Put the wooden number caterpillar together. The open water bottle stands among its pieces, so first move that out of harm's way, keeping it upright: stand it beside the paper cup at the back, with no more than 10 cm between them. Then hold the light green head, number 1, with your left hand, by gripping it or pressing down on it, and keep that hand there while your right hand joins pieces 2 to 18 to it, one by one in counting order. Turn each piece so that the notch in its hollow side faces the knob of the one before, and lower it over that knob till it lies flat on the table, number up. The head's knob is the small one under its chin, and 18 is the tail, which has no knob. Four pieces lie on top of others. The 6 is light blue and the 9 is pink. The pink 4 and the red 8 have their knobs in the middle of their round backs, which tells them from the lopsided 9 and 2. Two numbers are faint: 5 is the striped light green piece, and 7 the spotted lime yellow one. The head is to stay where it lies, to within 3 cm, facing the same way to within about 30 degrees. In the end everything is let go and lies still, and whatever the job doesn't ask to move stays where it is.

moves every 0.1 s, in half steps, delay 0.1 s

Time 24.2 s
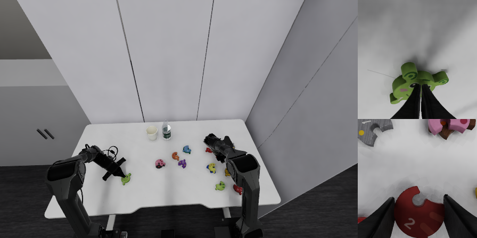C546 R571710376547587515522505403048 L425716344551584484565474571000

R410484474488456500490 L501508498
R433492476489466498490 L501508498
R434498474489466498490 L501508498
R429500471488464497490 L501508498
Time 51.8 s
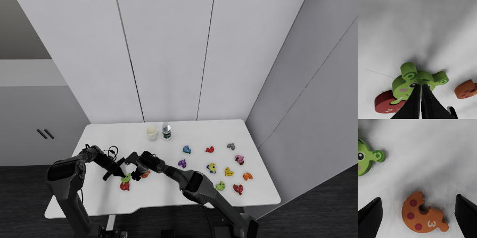C546 R448712350472594518557501582074 L425716344551584484565474571000

R513492487504546500500 L499508497
R514490488504550500500 L499508497
R514488488505550503500 L501508498
R515488490507552504500 L501508498
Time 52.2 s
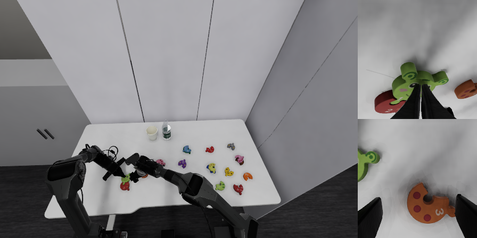C546 R449712347478594525576500565075 L425716344551584484565474571000

R517490491507548504500 L501508498
R516490493508544507500 L499508497
R515490495507534504500 L499508497
R513490498507526504500 L501508498
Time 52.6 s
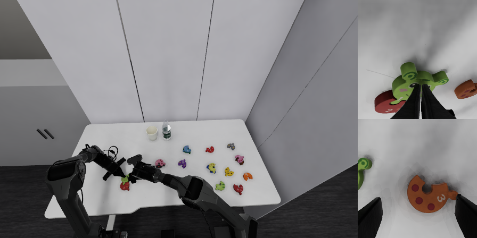C546 R450712345482593533589501546075 L425716344551584484565474571000

R509490501505516503500 L501508498
R509492501504510500500 L499508497
R508492502 L501508498
R508492502 L501508498
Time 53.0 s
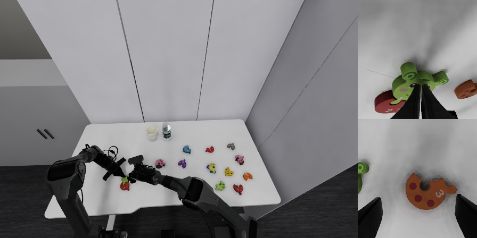C546 R450711345484592536593502536075 L425716344551584484565474571000

R508494502 L501508498
R508494502 L499508497
R507494500 L499508497
R504496500 L501508498
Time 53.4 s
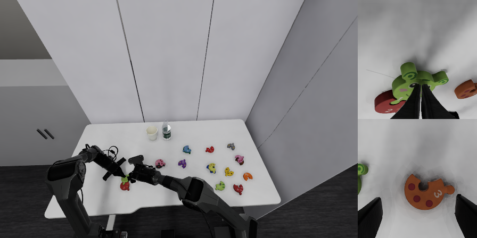C546 R451711345484591537593502536075 L425716344551584484565474571000

L501508498
L501508498
L498508499
R506504510 L499508497
R508508519500504500500 L501508498
R510524529500506500500 L501508498
R511536537500508500500 L499508497
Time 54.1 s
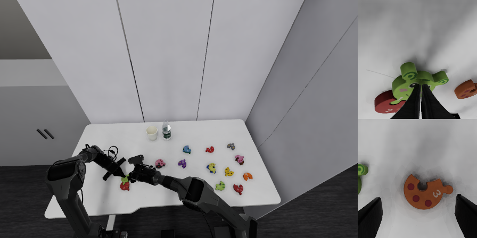C546 R451710346484591538594501535075 L425716344551584484565474571000

R509538536500506500500 L499508497
R505534526 L501508498
R499528518498502499500 L499508497
R496522511 L499508497
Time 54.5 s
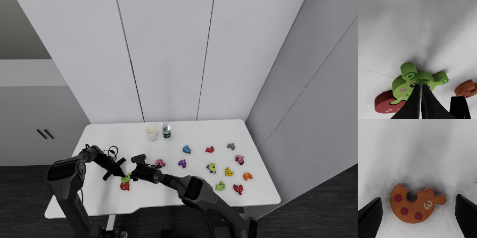C546 R453714349487591538595500533075 L425716344551584484565474571000

R498520511 L501508498
R501514510 L499508497
R499508509 L499508497
R499508509 L501508498
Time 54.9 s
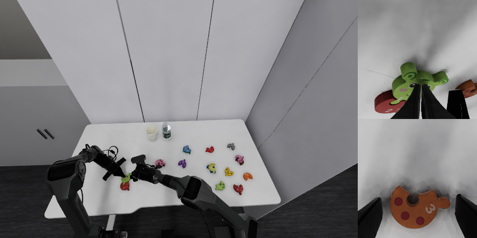C546 R452717349487592538595500533075 L425716344551584484565474571000

R499506509 L501508498
R502506508500502500492 L499508497
R503506507500502500492 L499508497
R501504505499500502485 L501508498
R501502503500500500485 L501508498
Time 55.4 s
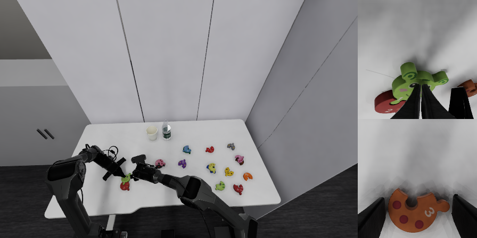C546 R453717350487592538595500532068 L425716344551584484565474571000

R499502502500500500485 L499508497
R497502498499500502485 L499508497
R498500499499500502492 L501508498
R498500499500500500492 L501508498
